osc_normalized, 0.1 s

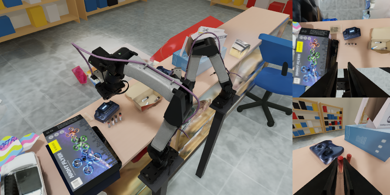R 346 -246 52, 72 -68 -12, -69 -72 1, 12. L 273 352 294, 44 -1 -90, -2 -100 0, 23. Camera -289 714 857, 51 -55 -66, -73 -68 0

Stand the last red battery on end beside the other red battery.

[-0.004, -0.006, -0.012, 0.000, 0.000, 0.000, 1.00, 0.000, 0.000, 0.000, 0.000, 0.000, 0.000, 0.50]
